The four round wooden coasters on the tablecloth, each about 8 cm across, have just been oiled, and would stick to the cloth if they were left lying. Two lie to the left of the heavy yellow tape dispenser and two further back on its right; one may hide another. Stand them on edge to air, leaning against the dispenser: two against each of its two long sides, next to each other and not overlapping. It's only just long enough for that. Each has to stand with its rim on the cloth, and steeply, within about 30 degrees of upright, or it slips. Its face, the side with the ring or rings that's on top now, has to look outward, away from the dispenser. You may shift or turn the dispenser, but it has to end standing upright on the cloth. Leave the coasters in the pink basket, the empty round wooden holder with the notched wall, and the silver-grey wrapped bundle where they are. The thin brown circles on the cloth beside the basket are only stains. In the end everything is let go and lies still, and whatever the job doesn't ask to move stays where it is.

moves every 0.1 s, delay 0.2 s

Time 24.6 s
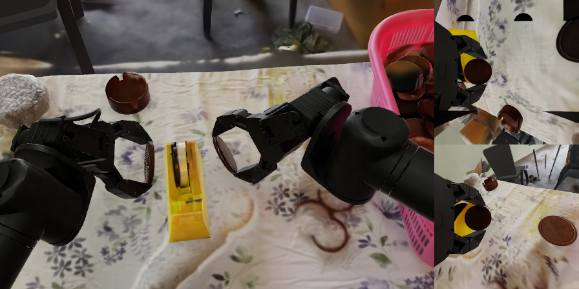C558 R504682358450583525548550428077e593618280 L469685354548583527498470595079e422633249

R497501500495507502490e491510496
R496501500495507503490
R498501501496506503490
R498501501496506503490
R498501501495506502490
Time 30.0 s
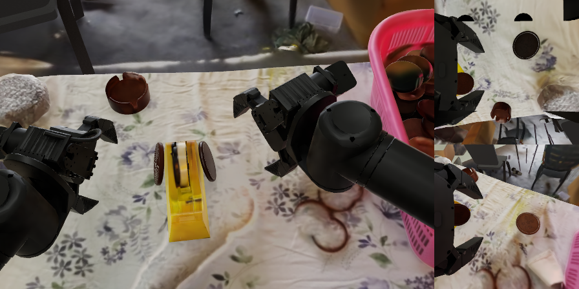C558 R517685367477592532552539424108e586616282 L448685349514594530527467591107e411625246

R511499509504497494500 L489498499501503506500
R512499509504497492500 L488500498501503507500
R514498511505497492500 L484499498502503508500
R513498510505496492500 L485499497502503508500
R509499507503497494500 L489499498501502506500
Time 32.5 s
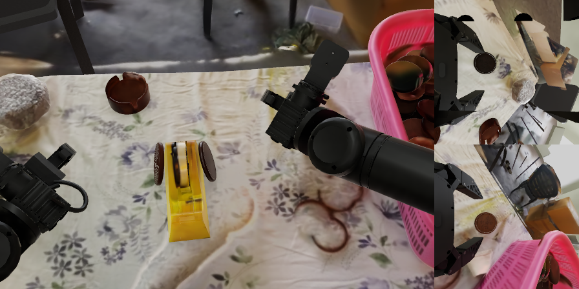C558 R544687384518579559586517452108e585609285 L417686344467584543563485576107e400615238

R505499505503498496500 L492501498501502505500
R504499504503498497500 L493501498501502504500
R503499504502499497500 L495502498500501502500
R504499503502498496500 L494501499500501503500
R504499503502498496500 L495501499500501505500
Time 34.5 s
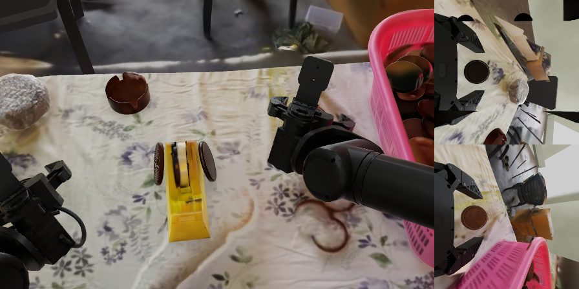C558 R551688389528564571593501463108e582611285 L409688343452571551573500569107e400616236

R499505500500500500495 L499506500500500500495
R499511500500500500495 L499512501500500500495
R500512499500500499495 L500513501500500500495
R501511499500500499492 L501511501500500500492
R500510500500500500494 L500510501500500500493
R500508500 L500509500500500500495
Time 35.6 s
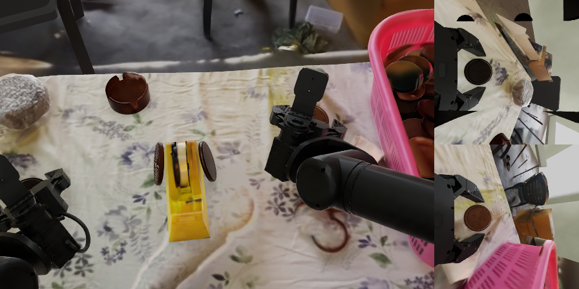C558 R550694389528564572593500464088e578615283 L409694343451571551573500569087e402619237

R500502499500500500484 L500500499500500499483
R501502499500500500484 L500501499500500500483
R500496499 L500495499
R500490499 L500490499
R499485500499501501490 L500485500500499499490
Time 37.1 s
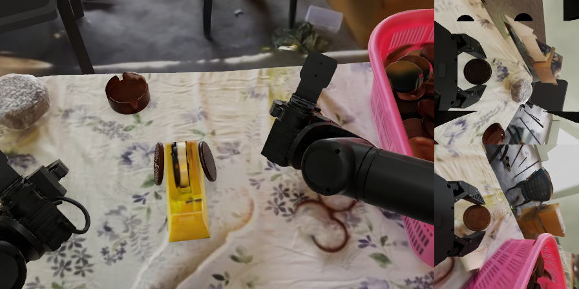C558 R546686383525573564590508456082e585610285 L415686341459579546568493573082e399615236

R491496490497504507490 L513498499499497493490
R491498489497504506490 L513497499499496493490
R490498490497504506490 L513498499499496493490
R490498490497504506490 L514498499499497493490
R491497490497505506490 L514499498499497493490
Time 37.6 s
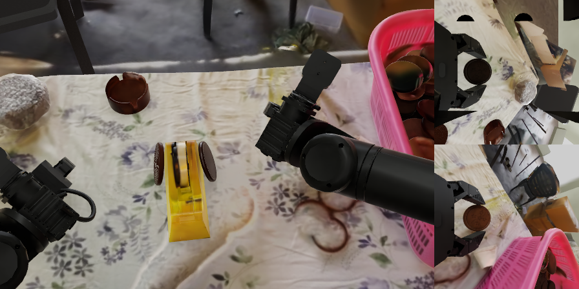C558 R541686378521579558585514450082e586610285 L421685340466585541562487577082e400615237

R491497489497505507490 L514499497499497493490
R490497489497504507490 L513499497499497493490
R495498494498502504490 L508499499499498495490
R495498495498502504490 L508499499499498495490
R493498492497504505490 L511499498499497494490
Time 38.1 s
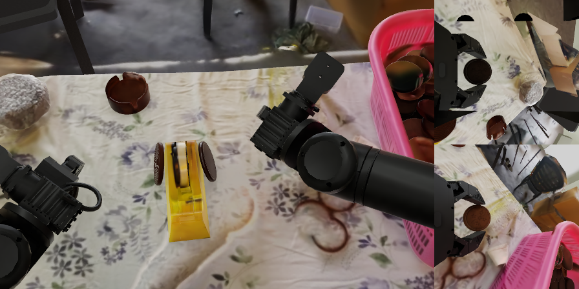C558 R537685372516584552580520443082e587611284 L427685339474589538556482581082e401616238

R491498489497505506490 L513499497499497493490
R490498489497504506490 L514500497499497493490
R489498489497504507490 L513499498499497493490
R491497490497504507490 L514499498498497493490e500496504
R491498489497504506490 L513499498498497493490e500495504
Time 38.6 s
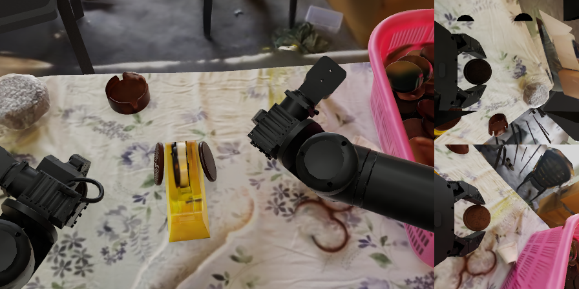C558 R533685367511588546575524438082e587612284 L432685337482592535550478584082e401617238

R491498489497504506490 L513497499499497493490
R491498489496504506490 L512498499500497493490
R491497489496505506490 L514498499500497493490
R491497490497505507490 L514499497499497493490
R489498489497504507490e503497501 L514499498498497493490
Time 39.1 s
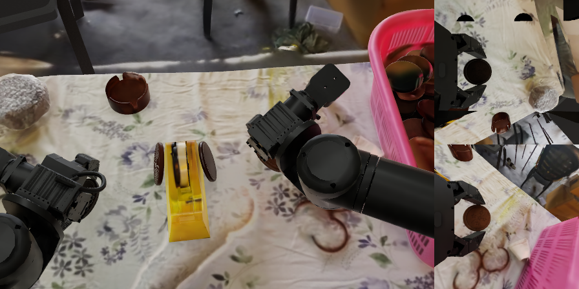C558 R528685361504592540567527431082e588614283 L439685336492595531542475587082e402616239

R491498489497504506490e503496502 L514499498499497493490
R492496492498504505490 L514499498499497493490
R491496491497504506490 L513499497498497493490e500497503
R490497490497504507490 L513498498499497493490e500496503
R491498489497504506490 L512497499500497494490
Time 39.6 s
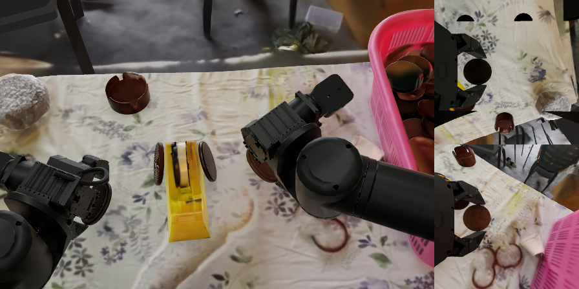C558 R523685355497594534559529425082e589614283 L446685334502596528535473590082e402617240

R491498489496504506490 L512498498499497493490
R491498489496504506490e503498500 L513499498498497493490
R491497490497504506490e503498501 L513499499499497493490
R492496492498504506490 L514499498499497493490
R491497491497504506490 L513499497499496493490
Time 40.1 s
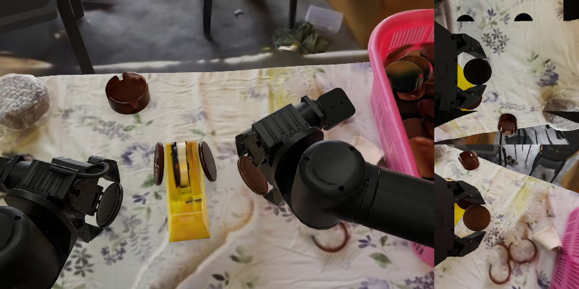C558 R518685348488595528550530419082e590616282 L452684333512596526526472592082e403617240

R490498490497504506490 L514499498499497493490
R490498490497504507490 L514499498498497493490
R489498489497504507490 L513499498499497493490
R494499494498503504490e502499500 L508499500500498495490
R494499495498503504490e501498501 L508501499499498496490
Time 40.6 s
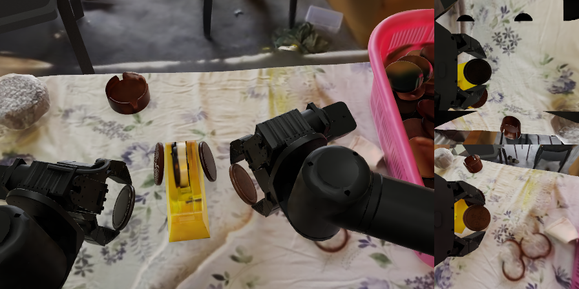C558 R513684343480595524542530414082e591618280 L459684331523594524518472594082e404619240

R495497495498503504490 L510500499499497495490
R494497494498503505490 L511501498499497494490
R494499494498503505490 L509500499499498495490e506513495
R495500495498503504490 L508500499499498495490e507514495
R495499496498503504490 L508501498499498495490
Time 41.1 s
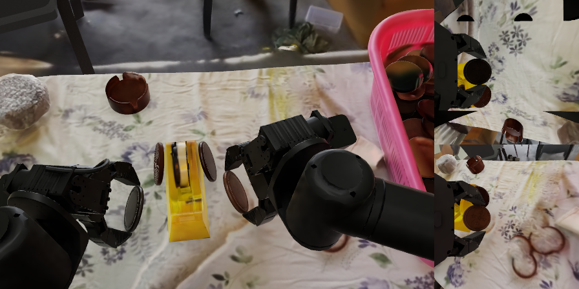C558 R510684339474594521536529411082e591619280 L463684330529593524512472595082e404621240

R495498496498503504490 L506501499499498496490
R496498497499502502490 L505500500499498497490
R496499498499502503490 L504500500499498497490
R495499498498502504490 L504500500499498496490e506512495
R496499497498503504490 L504501500499498496490e508514493
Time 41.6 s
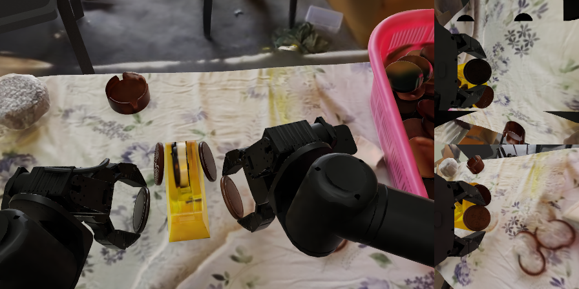C558 R508685337469593518530528409082e592621278 L467684330535591523507473596082e407625238

R497499499499503503490 L505502499499498496490
R496499498498502503490 L503500500500498496490
R497499498498502503490 L504500499500498496490
R497498499499502503490 L503501499499499497490
R497499499499502503490 L504500500499499497490e507511496
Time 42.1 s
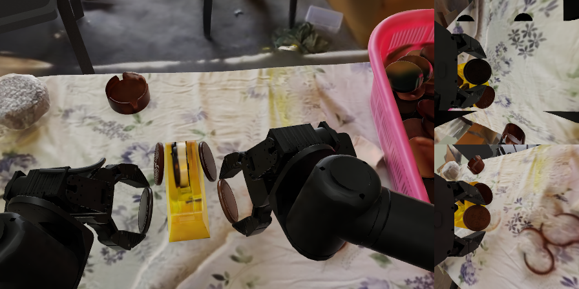C558 R506685335464592516526526407082e592623277 L469685330540589523503474597082e409629236

R497499499499502503490 L504500500499498497490e509512495
R498499499499502503490 L504501499499498496490
R498499499e498507495 L501501500
R499499500499502502490e497508495 L502500500500499498490
R497499498498503503490 L504500500500498497490
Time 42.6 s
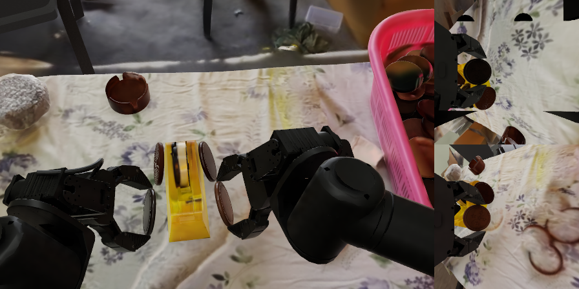C558 R504685334460591515522525406082e592625275 L470685329544587522499476597082e411633235

R497499498498503503490 L504500500499498496490e507510495
R497499499498502504490 L504500500499498496490e509511495
R497498500499501503490 L502501500499499497490
R499498501
R500498502
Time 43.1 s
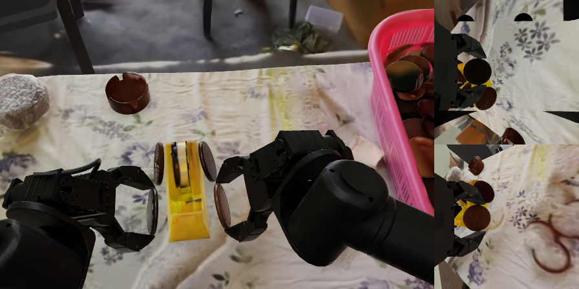C558 R503686332457589514518523404082e592628273 L472685329548585523496476597082e413635233

R500498502
R501498502
hold
hold
hold
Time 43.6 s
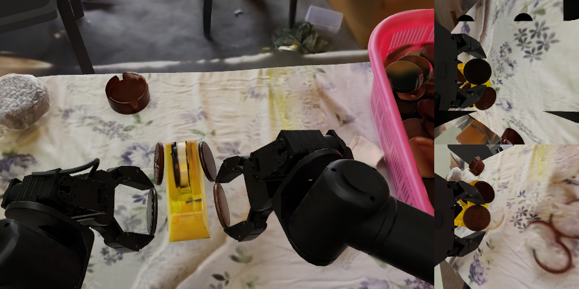C558 R503685332456589514518523404082e592628273 L472685329548585522495477597082e413636233

hold
R495502500 L505502501
R490505499 L509504502
R488506498 L510506503
R489507497 L508505505
R494507498 L504504504
R497507498 L502504502
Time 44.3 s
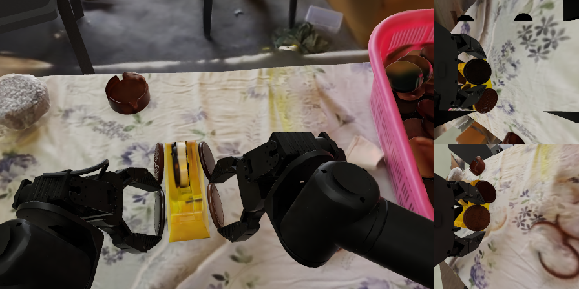C558 R500686333456589514517524404082e589629273 L475687329549584522496478597082e415637234

R499505499500500499514 L501503501501500499514e504505497
R499504498499500499508 L501502500501500499507e503504497
R500503498499500499505
hold
hold
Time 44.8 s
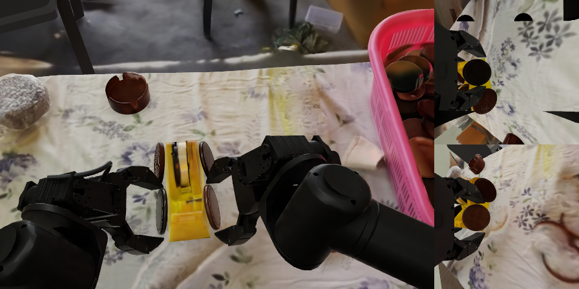C558 R499688332456589514517524404089e588629273 L476688330549584522495477597088e417638234

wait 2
R502498499 L497497500
R505495499 L495495499
R508492500 L491492498
R511490501 L489491496
R511488501 L488490497
R511488501501500500510 L489490497500500501510
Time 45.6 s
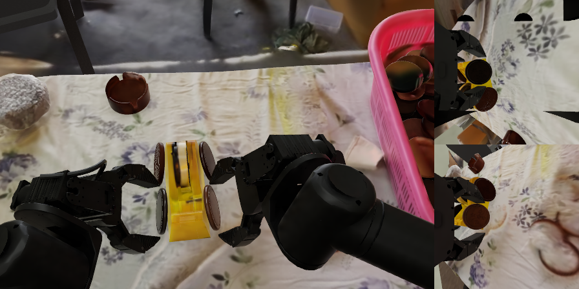C558 R501687331457589513518523404090e590628273 L474686330550584523495476597089e415637233

R511488501501500500510 L489490497500500501510
R511489501500500501508 L490491496499500500508
R509490501500500501512 L491492497499500500513
R508491501500500500510 L492493498500500500510
R504494500500500500507 L495496499500500500508
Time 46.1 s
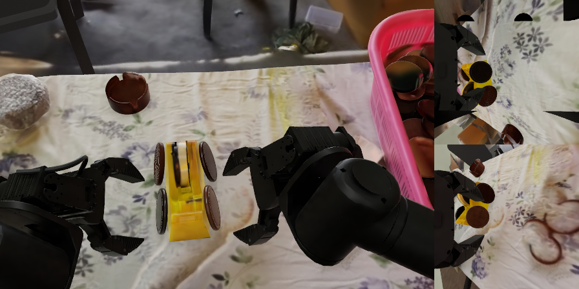C558 R506682332457589514517523404100e594627273 L469681328549584523495477597098e412635232

R502497501e500503498 L498499499
hold
hold
hold
hold
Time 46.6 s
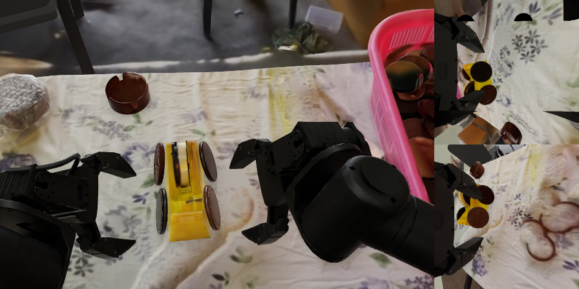C558 R508680332457589514517523404108e596627273 L467680328549584523495477597107e411634231

hold
hold
hold
hold
hold
